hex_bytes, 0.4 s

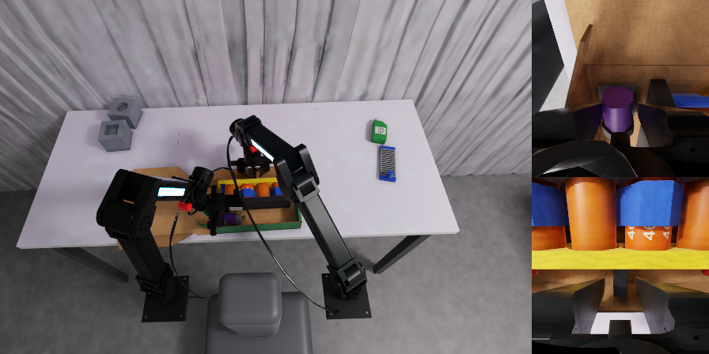R -56 960 562, 1 100 -8, -100 1 -5, 35. L -149 970 406, 42 91 3, -6 0 100, 41. Camera 1004, -1 87 50, 100 2 0

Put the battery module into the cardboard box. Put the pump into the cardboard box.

85D6E558B7FF7E281393D7077DB5B28118267EE82C
